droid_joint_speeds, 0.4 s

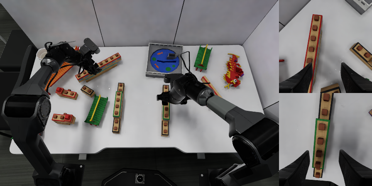R joints 33 101 -66 -1 52 28, 304 -125 115, 12 8 -99, 7 -100 -7, 51. L joints -3 115 -90 -25 51 60, 473 220 139, 31 -33 -89, -74 -67 -1, 51. Camera 2 -5 852, 42 2 -91, 1 -100 -2

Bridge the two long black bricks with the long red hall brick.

[-0.15, -0.78, 0.49, -0.03, -0.43, -0.76, 0.48, 0.16, 0.37, -0.28, -0.22, 0.03, 0.46, 0.48]
